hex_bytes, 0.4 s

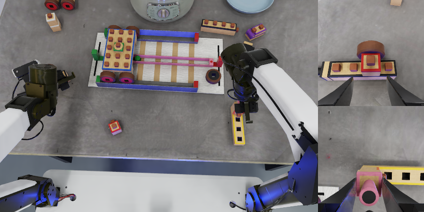R 249 705 275, 27 96 1, -3 2 -100, 30. L -349 705 349, -33 70 63, 89 0 46, 40. Camera 795, -1 94 35, 100 1 0

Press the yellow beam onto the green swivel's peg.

7DC8337FA800800800FFF8008008008008008008CC
